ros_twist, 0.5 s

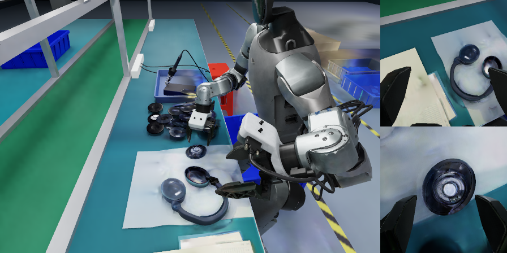R 185 -46 46, 11 32 -94, 95 -30 1, 60. L 154 281 240, 76 -31 -57, -35 -94 4, 82. Camera 227 576 555, -2 -81 -58, -100 1 1

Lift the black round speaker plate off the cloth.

right_twist: {linear: {x: 0.006, y: 0.003, z: -0.035}, angular: {x: 0.00, y: 0.00, z: 0.00}}
right_gripper: {position: 0.059}
left_twist: {linear: {x: 0.007, y: -0.043, z: -0.014}, angular: {x: -0.22, y: 0.02, z: -0.16}}
left_gripper: {position: 0.082}
